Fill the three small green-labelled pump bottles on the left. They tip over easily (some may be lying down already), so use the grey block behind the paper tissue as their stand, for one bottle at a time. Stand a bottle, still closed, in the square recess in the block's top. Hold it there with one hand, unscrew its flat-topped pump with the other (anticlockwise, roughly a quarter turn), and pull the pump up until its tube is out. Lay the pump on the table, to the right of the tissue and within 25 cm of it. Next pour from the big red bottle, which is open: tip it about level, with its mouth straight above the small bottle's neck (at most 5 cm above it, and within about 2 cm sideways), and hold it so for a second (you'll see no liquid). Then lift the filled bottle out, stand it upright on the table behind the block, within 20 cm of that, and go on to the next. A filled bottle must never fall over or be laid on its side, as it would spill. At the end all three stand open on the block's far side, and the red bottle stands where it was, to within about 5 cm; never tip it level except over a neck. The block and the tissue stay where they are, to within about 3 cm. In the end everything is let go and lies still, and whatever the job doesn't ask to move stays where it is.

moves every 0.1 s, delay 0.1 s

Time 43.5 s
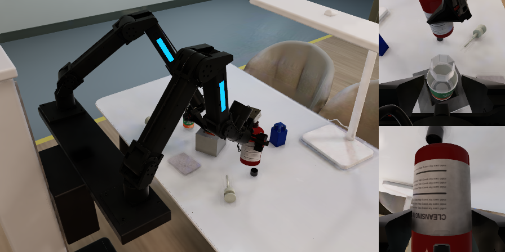C535 R557690497559564549428514568063 L524695524552562442426500433058

R480483508496495497490
R481484506495495497490
R477483503494496497490
R470481504492495497490
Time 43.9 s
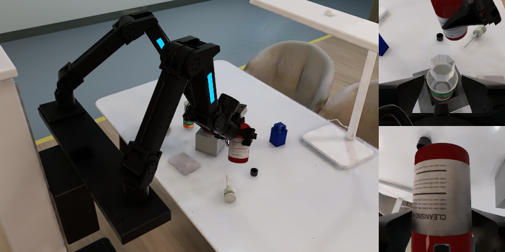C535 R546687497555570546423520561063 L524695524552562442426500433058

R480485507496495497490
R481486506493495498490
R476485505490495498490
R477484507491494498490
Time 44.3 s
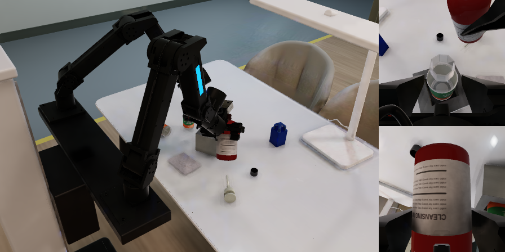C535 R535685498551576541419526552063 L524695524552562442426500433058

R484487511490493498490
R492489512486493498490
R500491514483492498490
R503495515482490500490
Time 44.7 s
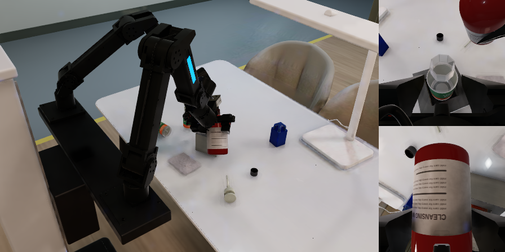C535 R527683501546583532414533538063 L524695524552562442426500433058

R506497511481490500490
R506497510481490499490
R505495509481490499490
R504495507481490500490
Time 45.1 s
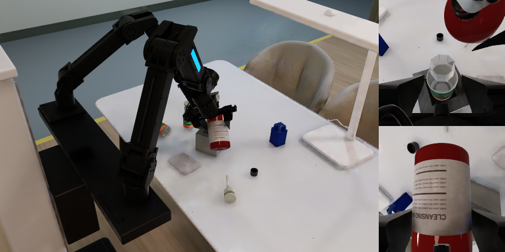C535 R528684506540590518409537518063 L524695524552562442426500433058

R505493504480490500490
R505492501480489500490
R506491499479489500490
R506490497479489500490
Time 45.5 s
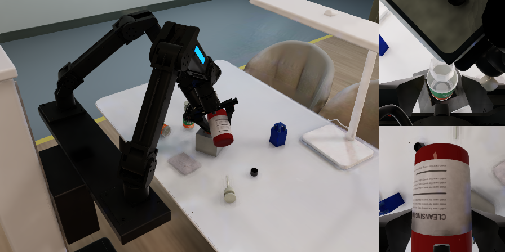C535 R529684509536593501407536498063 L524695524552562442426500433058

R506488495479489500490
R506487493479489500490
R506486493478489500490
R507485492478489500490
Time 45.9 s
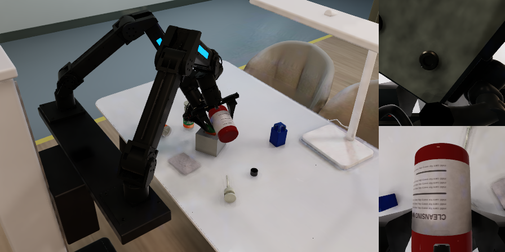C535 R531682510535592484408531478063 L524695524552562442426500433058

R506484492477489500490
R506483491477489500490
R504486490484492499490
R502489490490496499490
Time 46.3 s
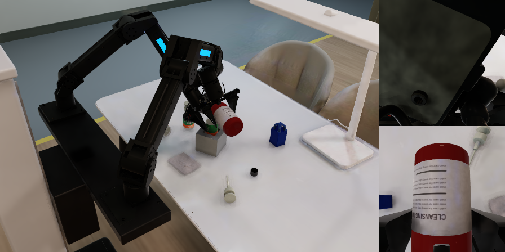C535 R532679510536588468411522461063 L524695524552562442426500433058

R503491493495498499490
R503492495497498498490
R503492495497498498490
R504491496497499498490
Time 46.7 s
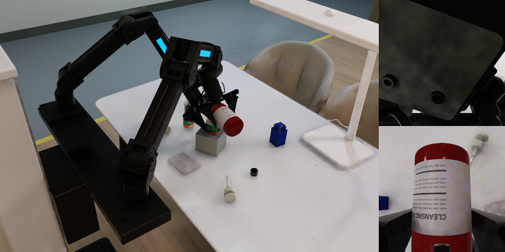C535 R532679509535587466411520458063 L524695524552562442426500433058

R504489497498499498490
R504490495497499498490
R503491494497499498490
R503491494497499498490
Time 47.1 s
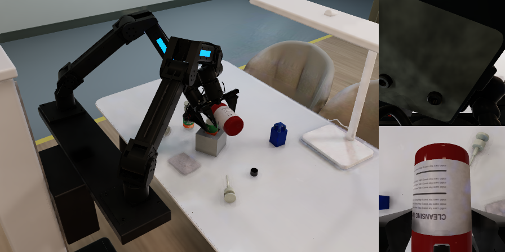C535 R532679509536587466411520458063 L524695524552562442426500433058

R503491495497499498490
R504490496497499498490
R504490496497499498490
R503491495497499498490
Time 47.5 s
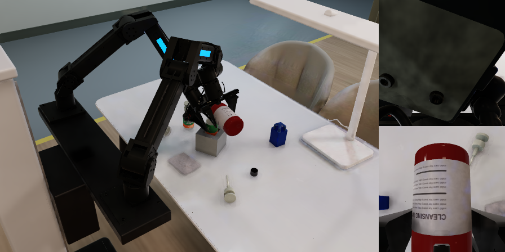C535 R532679509536587466411520458063 L524695524552562442426500433058

R503492494497499498490
R503493494497499498490
R503492495497499498490
R504491496497499498490
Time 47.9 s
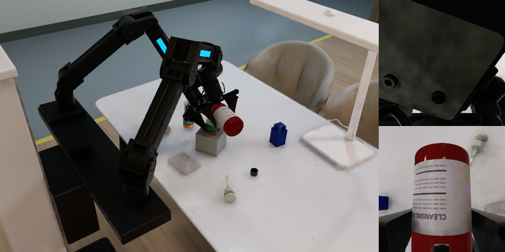C535 R532679509535587466411520458063 L524695524552562442426500433058

R504490496497499498490
R503491495497499498490
R503492494497499498490
R503492494497499498490
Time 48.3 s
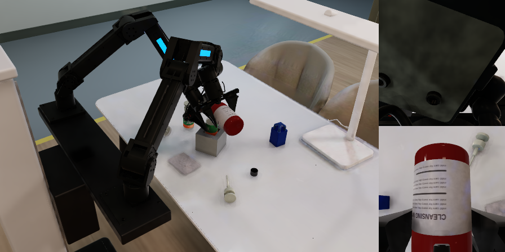C535 R532679509536587466411520458063 L524695524552562442426500433058

R504491495497499498490
R504491496498499498490
R504490496498499498490
R503491496497499498490
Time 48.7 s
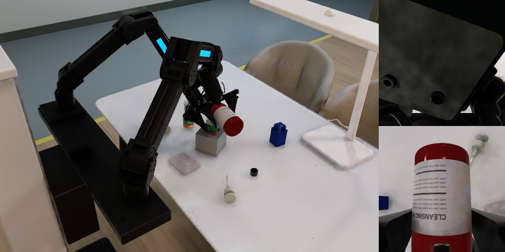C535 R532679509535587466411520458063 L524695524552562442426500433058

R503490495497499498490
R503490495497499498490
R503491495497499498490
R503491495497499498490
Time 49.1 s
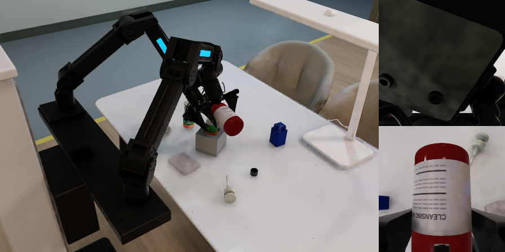C535 R532679509536587466411520458063 L524695524552562442426500433058

R503491495497499498490
R503491495497499498490
R503491495497499498490
R503492496
R501496498503501498490
R499500500509504498490
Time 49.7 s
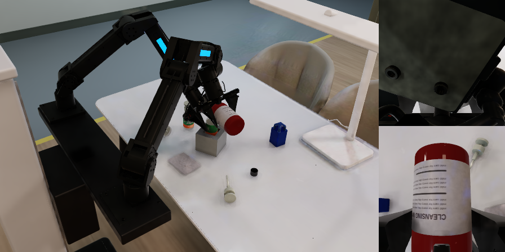C535 R533678507537586464412520457063 L524695524552562442426500433058

R498504503515507498490
R497506505520510498490
R496507506522511498490
R497506508522511498490
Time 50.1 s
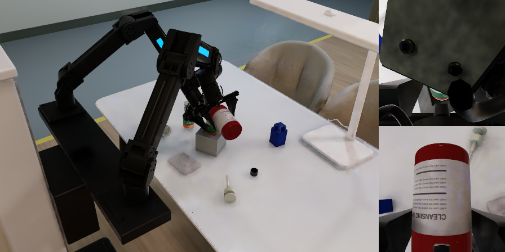C535 R531680506537589475410528468063 L524695524552562442426500433058

R497505510523511498490
R498505509523511498490
R498503509524511498490 L500500501500500500472
R500501509524511497490 L500500500500500500472
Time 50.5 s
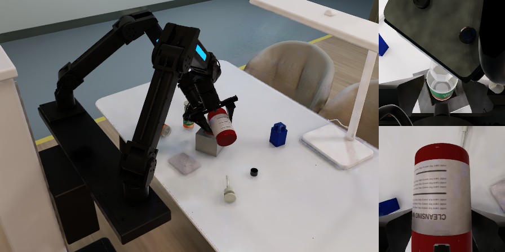C535 R529683506537593491407536487063 L524695524552562442426500433053

R500499508524511497490 L500500500500500500484
R501497507525511497490 L500500500500500500487
R501495504525510498490 L500500500500500499487
R502493504525510497490 L500500500500500499487
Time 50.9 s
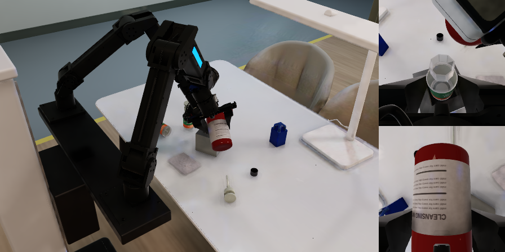C535 R528684504540591508408539508063 L524695524552562441426500433044

R502492503525510497490
R501491502526510497490
R504490502526510497490 L500489500
R508489503527510497490 L501478500
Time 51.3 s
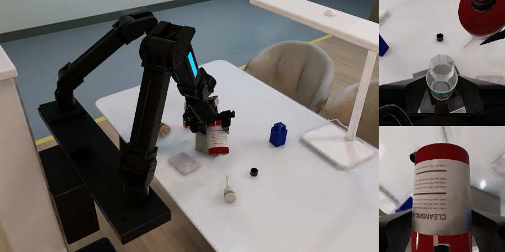C535 R527684499545586523412538529063 L524695524552562442426500433044

R521490506527510497490 L502469499
R532491508527510496490 L503467498
R541492511525509496490 L508476502500498501490
R541495512522507496490 L514483505499495501490
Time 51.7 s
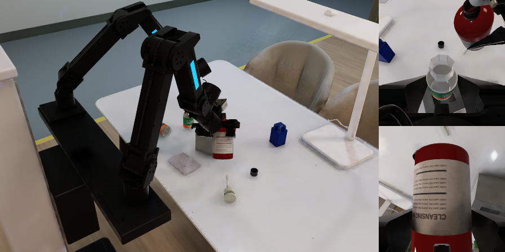C535 R534685496551578537419530549063 L525684524553562442426501433044

R541495513520505497490 L517487507499493501490
R527491514515502497490 L512491504499495501490
R528490514515502496490 L519495508500493500490
R533493514516502496490 L528497513500490500490
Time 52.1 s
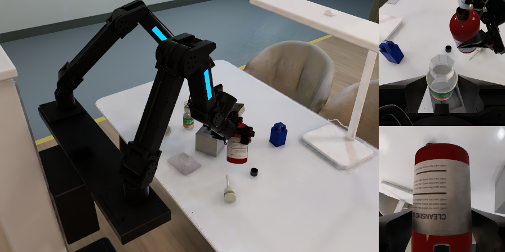C535 R546687496556571542424524560063 L530680527557562446431500428044

R542494512518504496490 L535499517500487500490
R531490510515503496490 L524500512499491500490
R530489512516502495490 L523500511499491500490
R533491514517502495490 L529500514499489500490
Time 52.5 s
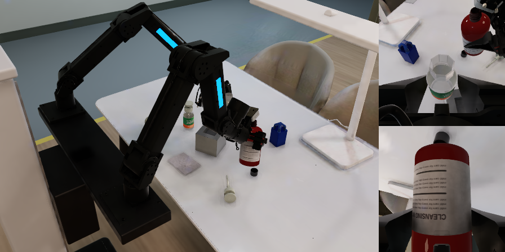C535 R558689496560566546429518568063 L540680532563562453440500420044

R541492512518503495490 L535500518500486500490
R531488509514502495490 L524500511500490500490
R529490511515501495490 L523502510499490500490
R532494513516501495490 L527503513499489500490
